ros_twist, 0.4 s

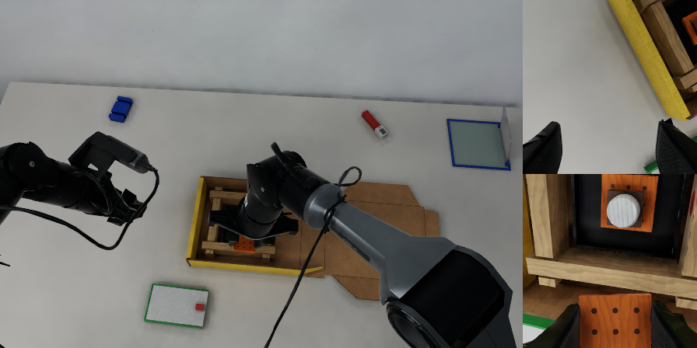R 262 14 85, -8 23 -97, 4 -97 -23, 37. L 287 207 159, 23 -33 -92, -49 -85 18, 52. Camera 14 -31 821, 45 3 -89, 6 -100 0

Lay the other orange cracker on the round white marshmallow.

right_twist: {linear: {x: 0.027, y: 0.002, z: 0.002}, angular: {x: -0.29, y: -0.40, z: -0.08}}
right_gripper: {position: 0.034}
left_twist: {linear: {x: -0.022, y: 0.049, z: 0.001}, angular: {x: 0.14, y: -0.02, z: 0.30}}
left_gripper: {position: 0.052}
